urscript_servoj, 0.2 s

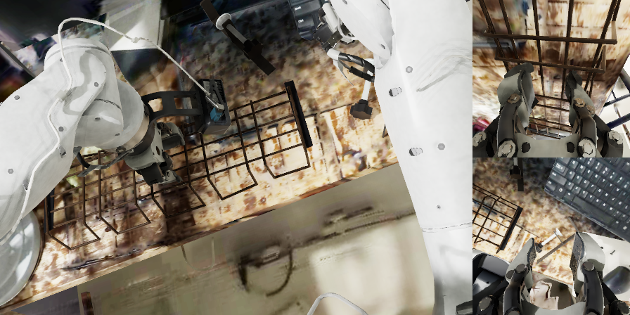R joints -58 -81 91 -92 -73 -26 82, 548 -235 169, 54 23 -81, 45 -89 5, 45. L joints 19 -91 -6 -36 47 -45 -58, 503 54 37, 5 1 -100, -100 -1 -5, 37. Camera 80 -238 853, 43 21 -88, -19 -93 -31
servoj([-1.0148, -1.4141, 1.5892, -1.6070, -1.2768, -0.4514, 1.4285]) # right
rq_move(159) # right
servoj([0.3267, -1.5948, -0.1007, -0.6334, 0.8182, -0.7897, -1.0149]) # left
rq_move(176) # left

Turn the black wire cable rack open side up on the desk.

servoj([-1.0169, -1.4137, 1.5897, -1.6049, -1.2755, -0.4526, 1.4289]) # right
rq_move(157) # right
servoj([0.3283, -1.6022, -0.0982, -0.6213, 0.8225, -0.8014, -1.0038]) # left
rq_move(255) # left
